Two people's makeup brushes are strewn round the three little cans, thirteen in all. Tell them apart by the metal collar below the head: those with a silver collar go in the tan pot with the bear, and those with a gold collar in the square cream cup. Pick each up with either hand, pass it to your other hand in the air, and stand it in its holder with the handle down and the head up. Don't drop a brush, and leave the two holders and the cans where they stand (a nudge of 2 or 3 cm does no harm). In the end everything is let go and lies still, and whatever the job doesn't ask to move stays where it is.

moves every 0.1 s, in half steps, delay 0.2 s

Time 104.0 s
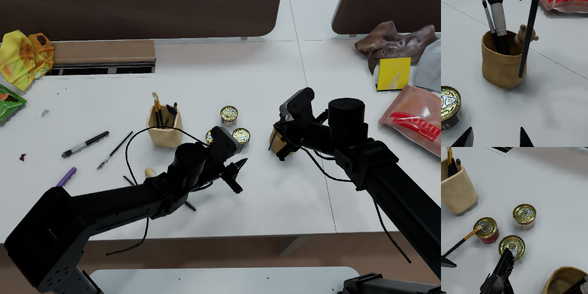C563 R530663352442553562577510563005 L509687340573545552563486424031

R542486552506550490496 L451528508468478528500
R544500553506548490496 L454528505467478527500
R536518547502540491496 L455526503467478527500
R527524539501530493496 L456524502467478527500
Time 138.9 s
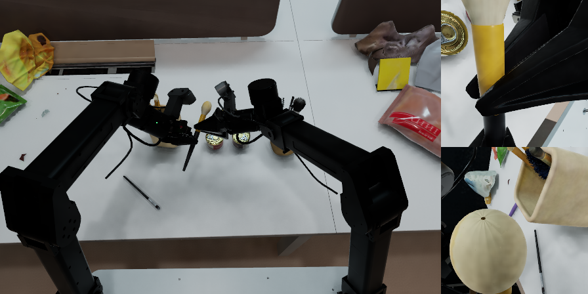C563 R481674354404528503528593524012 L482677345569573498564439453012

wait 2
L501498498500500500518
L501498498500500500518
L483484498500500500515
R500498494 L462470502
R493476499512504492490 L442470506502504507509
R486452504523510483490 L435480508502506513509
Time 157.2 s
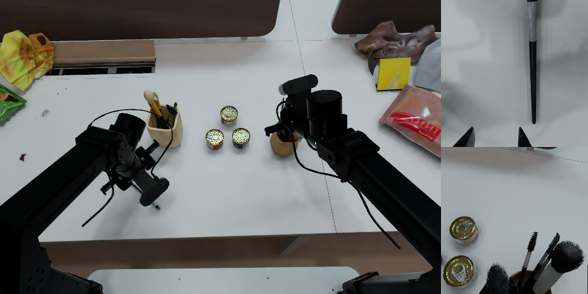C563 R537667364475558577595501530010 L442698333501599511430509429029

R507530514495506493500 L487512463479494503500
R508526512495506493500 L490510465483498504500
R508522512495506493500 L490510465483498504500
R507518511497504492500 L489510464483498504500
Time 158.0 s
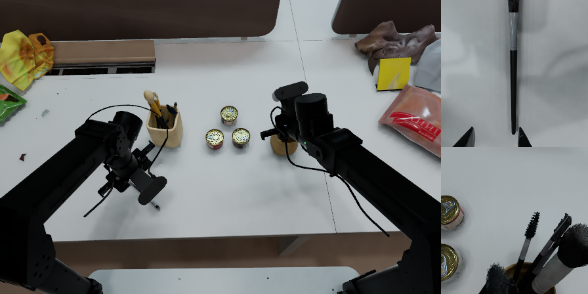C563 R537680366479567571596499530010 L440699329500600501433501426029

R508504509501504496500 L498502496
R508506509500504494500
R508506509500504494500
R509506508500504494500
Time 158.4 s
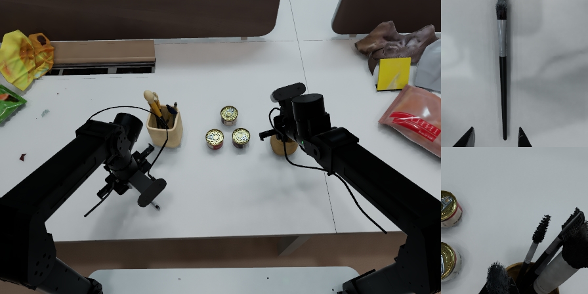C563 R536682366480569570596498530010 L440700328500600499433499425029

R509506508500504494500
R509504508501504496500
R509500508501504496500
R509496508504504495500
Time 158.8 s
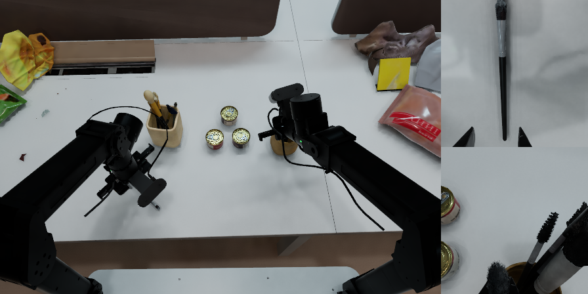C563 R536684366480570568595498530010 L440700328500600499433499425029

R510496506504504495500
R510494506504504495500
R510494506504506495500
R508496507503504497500
R505496504
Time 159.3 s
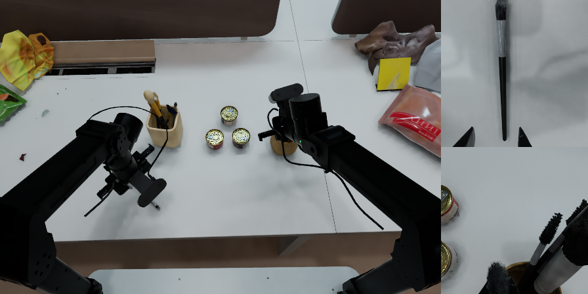C563 R537684366481571568596497529010 L440700328500600499433499425029

R500496503
R500496503
R500496503
hold
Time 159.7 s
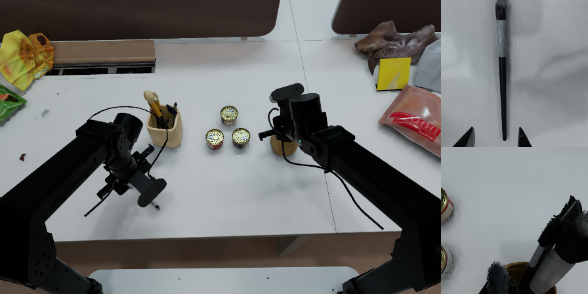C563 R537684367483570569596496528010 L440700328500600499433499425029

hold
hold
hold
R500500500500500500516 L500522497
R500500500500500500516 L500544497
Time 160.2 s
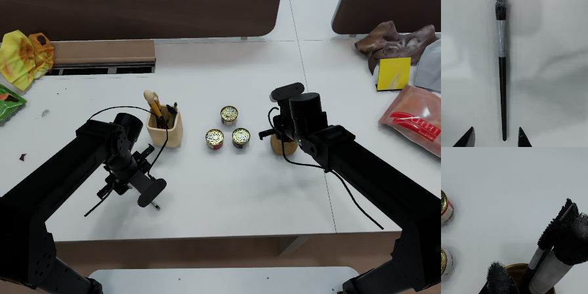C563 R537683367483570569596496528010 L440700328500600499433499425029

R500500500500500500511 L500560500
L502560504
L500546506
L500530506
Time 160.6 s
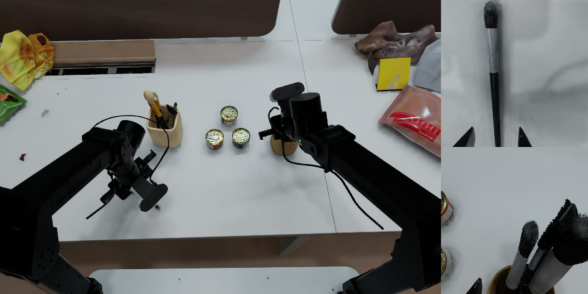C563 R537683367483570569596496528025 L439708327499600497434498425029

L502514504
L502506501
L500506503503502500470
L500506503503502500470
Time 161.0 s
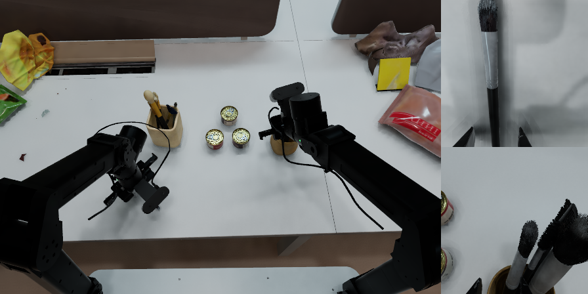C563 R537683367483570569596496528025 L439712327500600498434498425029

L497506497500500503483
L495506496
L495506496
L497506495
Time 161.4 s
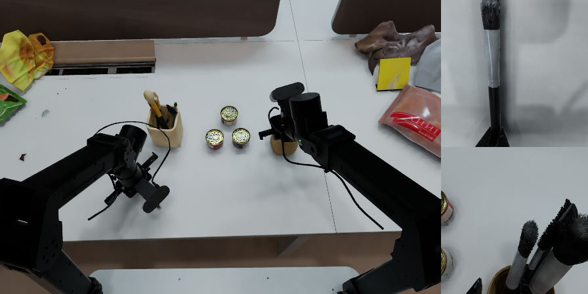C563 R537683367483570569596496528025 L440712328501600500434500425005

R505490485 L497492495
R508478470 L497478495
R516456438 L497440495
R520442415 L497402500
R516464438 L498428499
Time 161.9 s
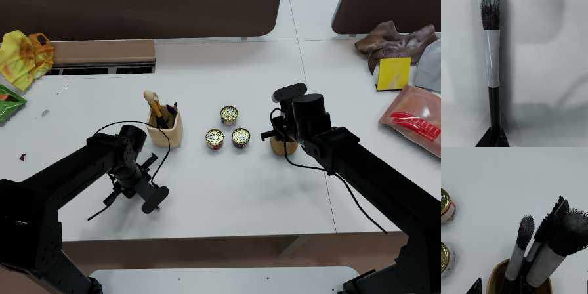C563 R539679362483569570596496528025 L439708328500600499434499425005

R508492472 L497472492
R502514491 L498498493
R501510493
R501508496
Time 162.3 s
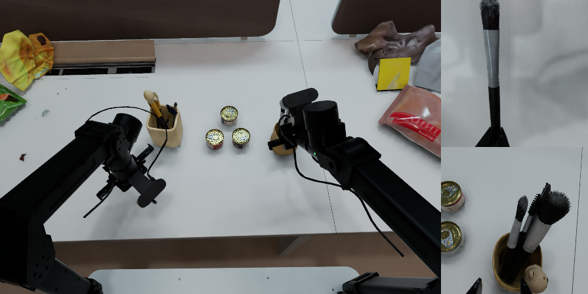C563 R540673355483569570596496528025 L439699328500600499434499425005

R501508496
R500506497
R500504497
hold
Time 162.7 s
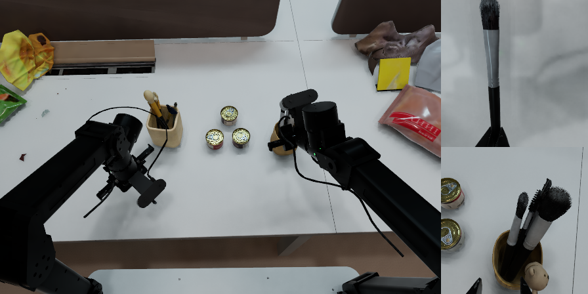C563 R541673355483569570596496528025 L439699328499600499434499425005

hold
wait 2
R475498492498496511514 L522488508497490492496
R451496484499494523514 L544476514490478484496
R433496480497490531508 L561470518487470478496
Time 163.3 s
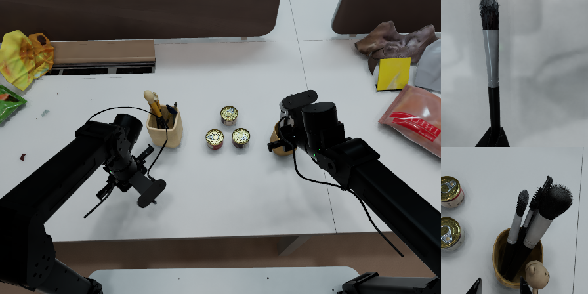C563 R540674354483570569596497528031 L440698328500600499435499424005

R429490481498490533500 L562472514484468476496
R431486483500490534500 L561472512483468477496
R429486481500490534500 L561472512483468477496
R429486481498490536500 L561472512485468477496
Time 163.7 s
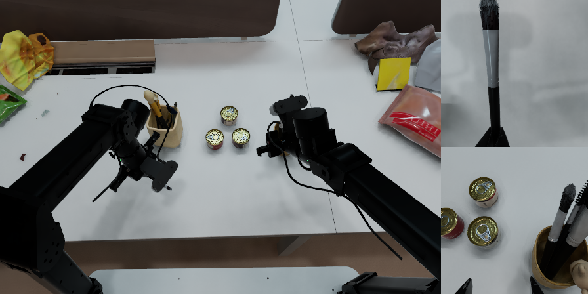C563 R528674350467567566593514533038 L451693332513599493450501413005

R429484481498490536500 L558474513484466476496
R429486481497490534500 L552476513484466476496
R429486481498490533500 L548478512484468476496
R429488481498490533500 L543478511484468476496
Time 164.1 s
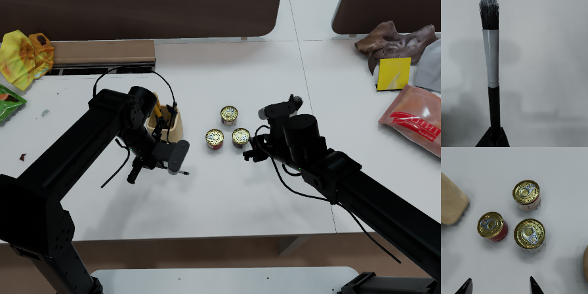C563 R515673346450560562587533537038 L460688335528596490469499405005

R429488481500490534500 L542480510484468476496
R432486484498490536500 L539482510484468476496
R436486485498490536500 L535482511485468477496
R443484490498490536500 L532482515487468475496
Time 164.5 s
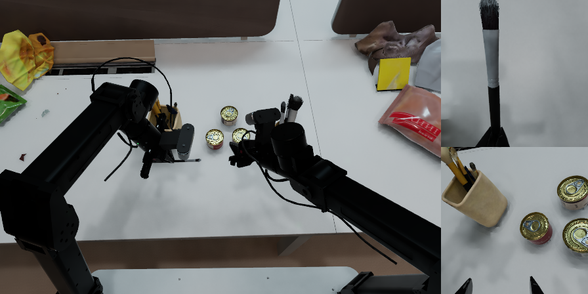C563 R503673342436551558577550541038 L467685337541590488487492401005

R446486493500490534500 L531482513487468475496
R450488500500490534500 L529484512488468474496
R455490503500488534500 L526484509488468474496
R461490509500488534500 L525482511488468474496
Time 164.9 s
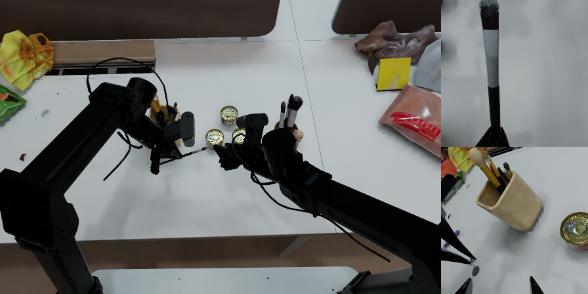C563 R495673341426540554565563542038 L471683338552585489504485401005

R464488511500490534500 L524482512488468474496
R470488511500494524500 L521482513491472477496
R474488512502496513500 L519482511493478481496
R477490512503496505500 L513486509496488486496
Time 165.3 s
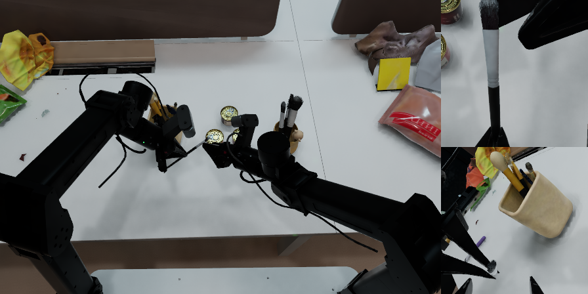C563 R487674343417526549550575543038 L475682339565576496523475406005

R478490510505496504500 L509490505499496492496
R485492505 L506492502501500493496
R486492504503498503491 L505492504502500494496
R485490505503498503491 L505492504502500494496
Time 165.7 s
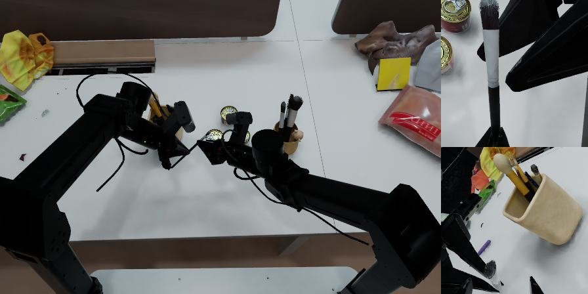C563 R484674345416525549548576544038 L477681340567574498527472408005

R488490505503498503494 L503492503
R489492507 L503494503
R488494508 L502496501
R490494505503500503469
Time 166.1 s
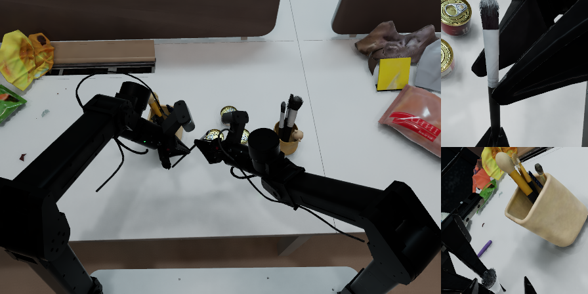C563 R482674345416525548548576544030 L477680340569573498526472408005

R493492502503500503469
R496490502504500501482
R500496506503502500495
R500496506503502500495
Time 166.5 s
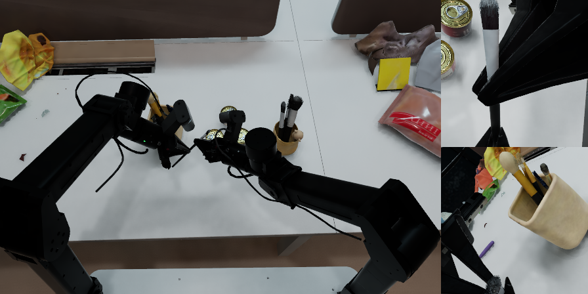C563 R481674345415524547547576545006 L477680340569572498527473408005

R500496506503502500495
R500496506
R502496504
R502496504
R502498504
R502498504
R502498504
R500498503
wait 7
L501500498500500500519
L501500498500500500519
L483486498500500500514
R500500494 L459474502
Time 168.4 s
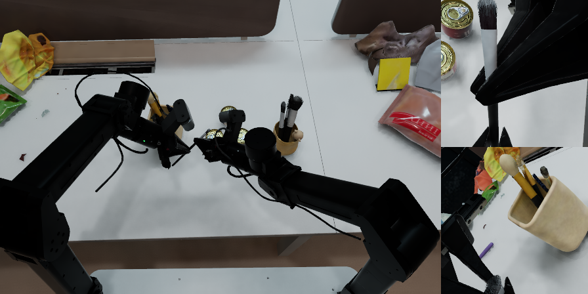C563 R481674347416524550548575545005 L477679340570572498526472407021

R518484500499500492495 L441472502499496507517
R536468504502504483495 L434480504501492511517
R544454507505506478495 L431500504500490516510
R546458505507506474495 L427512506500490518500
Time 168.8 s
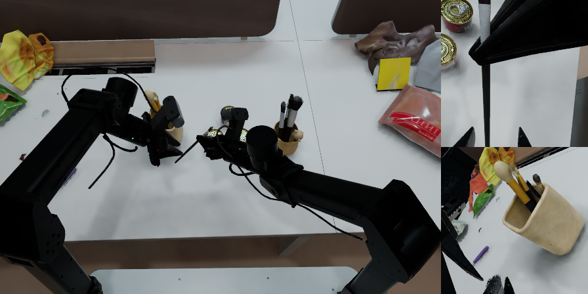C563 R484671348419527552553572544005 L469674339569572498528470409038

R546468502505506473495 L427522506502490520500
R547468503502506473495 L425526504502490520500
R547464503504506474495 L425528504502490520500
R547464503504506474495 L426530503500490521500
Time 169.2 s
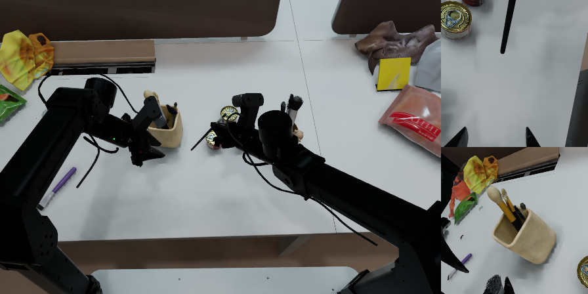C563 R494662352428535560566561544005 L458676338564577500536470412038

R550468503504506474495 L426530503500490521500
R553472506504506474495 L425530502499490520500
R557480507504506474495 L425530502499490520500
R559486508502506476495 L423530500499490520500
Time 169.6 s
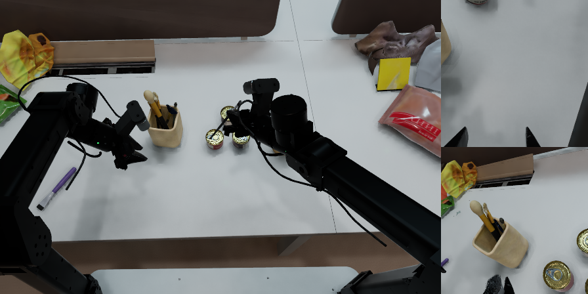C563 R504654355438542566578547542005 L447679338557582502544472415038

R559496508502506476495 L423530500499492520500
R560500510504506474495 L423530500499492520500
R560510510504506474495 L423530500497490521500
R560516510505506475495 L423532500497490521500
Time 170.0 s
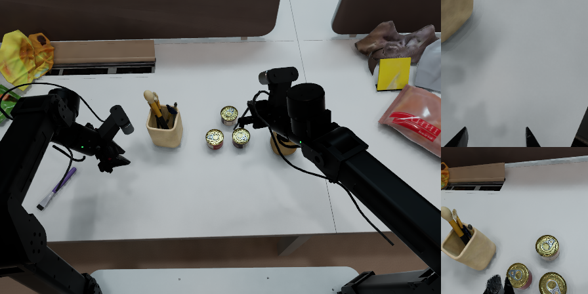C563 R516652359451549572587533538005 L435683337551586504551474418038

R557524510504506477495 L422532499496490520500
R556530508504506477495 L422534499496492520500
R555532510504506477495 L422534499495492522500
R553528511507506477495 L423532497495492522500
